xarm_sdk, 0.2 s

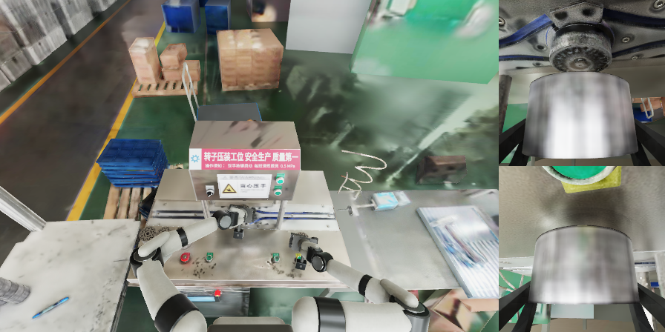R 426 -258 55, 67 -14 -72, 21 98 0, 75. L 536 23 115, 66 -10 -74, 16 99 1, 75. Camera -60 15 1074, 68 -2 -73, 0 -100 2
right.set_servo_cartesian([425.9, -258.3, 55.1, -179.9, 43.6, 168.1])
right.set_gripper_position(706)
left.set_servo_cartesian([536.3, 22.6, 114.9, 179.2, 42.1, 170.4])
left.set_gripper_position(705)

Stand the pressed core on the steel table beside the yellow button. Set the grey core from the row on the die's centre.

right.set_servo_cartesian([424.8, -258.6, 50.3, -179.9, 43.6, 168.0])
right.set_gripper_position(319)
left.set_servo_cartesian([556.6, 19.4, 98.2, 179.1, 42.3, 170.5])
left.set_gripper_position(321)
